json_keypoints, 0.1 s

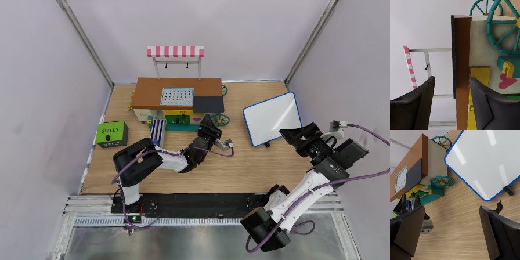R 208 -339 253, 93 18 -32, -11 -69 -71, 80. L 340 -37 173, 90 -44 -3, -2 2 -100, 49. Camera -116 13 863, 51 2 -86, -1 -100 -2
{"right": {"points": [96.3, -361.6, 291.2, 213.2, -304.6, 288.9, 202.6, -374.2, 217.3]}, "left": {"points": [232.5, 16.3, 176.5, 339.5, -36.0, 138.9, 340.8, -37.5, 207.6]}}

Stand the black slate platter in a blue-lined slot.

{"right": {"points": [96.3, -361.8, 291.2, 213.2, -304.4, 289.3, 202.6, -374.5, 217.0]}, "left": {"points": [245.7, 12.3, 177.2, 352.6, -42.7, 143.3, 352.2, -42.5, 212.6]}}
